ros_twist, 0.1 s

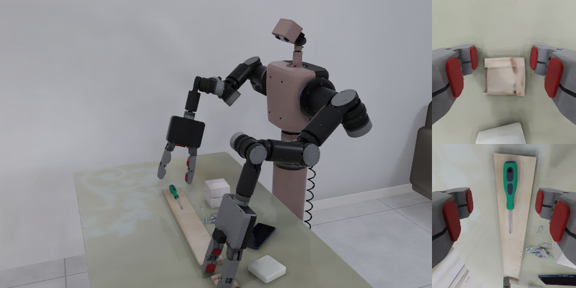R 543 -20 86, 31 19 -93, -95 9 -30, 106. L 584 591 18, 31 1 -95, 1 -100 0, 92. Camera 952 1615 857, -32 -88 -34, -94 34 0

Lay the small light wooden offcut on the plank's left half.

right_twist: {linear: {x: 0.000, y: 0.000, z: 0.000}, angular: {x: 0.00, y: 0.00, z: 0.00}}
right_gripper: {position: 0.106}
left_twist: {linear: {x: 0.010, y: 0.002, z: -0.005}, angular: {x: -0.01, y: -0.01, z: 0.02}}
left_gripper: {position: 0.074}
